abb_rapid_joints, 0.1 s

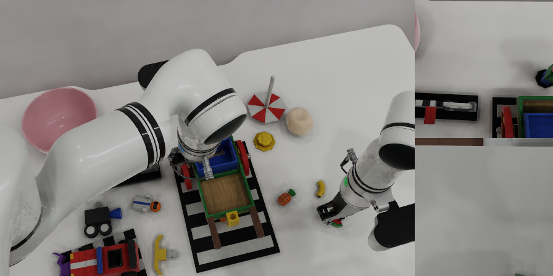R joints 38 90 -139 -83 57 72 -130, 282 -220 35, 0 0 -100, -4 100 0, 18. L joints -85 -106 146 55 -67 -68 -71, 416 13 136, 26 0 -96, 1 -100 0, 11. Camera 111 68 804, 45 -11 -89, -25 -97 0
T_ROB_R: MoveAbsJ [38.0,89.6,-139.1,-82.7,57.0,72.0,-130.2], vmax, fine, tool0;
T_ROB_R: g_MoveTo 17.9;
T_ROB_L: MoveAbsJ [-84.5,-106.2,145.8,54.7,-67.2,-68.5,-71.2], vmax, fine, tool0;
T_ROB_L: g_MoveTo 11.4;

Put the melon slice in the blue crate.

T_ROB_R: MoveAbsJ [40.4,87.9,-136.5,-86.7,58.8,74.6,-127.9], vmax, fine, tool0;
T_ROB_R: g_MoveTo 0.0;
T_ROB_L: MoveAbsJ [-81.8,-103.0,146.6,59.5,-66.7,-68.7,-71.9], vmax, fine, tool0;
T_ROB_L: g_MoveTo 11.3;
